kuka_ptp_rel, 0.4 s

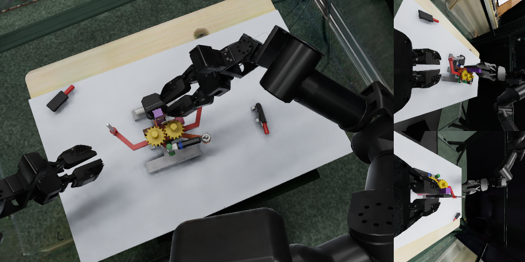R joints -44 -42 35 -115 -25 47 62, 446 -25 176, 3 81 -59, 100 -2 3, 12. L joints -58 85 -71 -119 55 14 -40, 402 186 133, 22 -78 -59, -97 -26 -1, 15. Camera 131 40 1046, 25 -12 -96, -39 -92 1

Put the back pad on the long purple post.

R: PTP_REL {A1 8.77, A2 1.01, A3 -5.02, A4 4.95, A5 -2.93, A6 -13.44, A7 -0.47}
R: GRIP(0.0)
L: GRIP(15.6)
